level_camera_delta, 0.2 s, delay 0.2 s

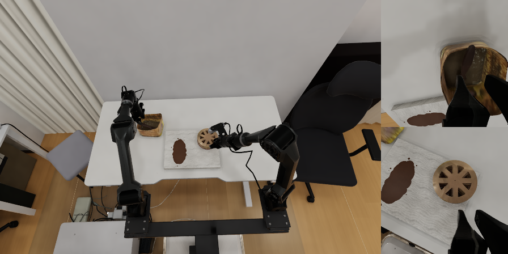R 122 1005 498, -24 87 43, 90 3 44, 22. L -330 1046 672, 7 100 -3, 24 2 97, 37. Camera 1166, -2 86 51, 100 3 0

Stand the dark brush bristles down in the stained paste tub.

R500500500500500500499 L496505503501498500501
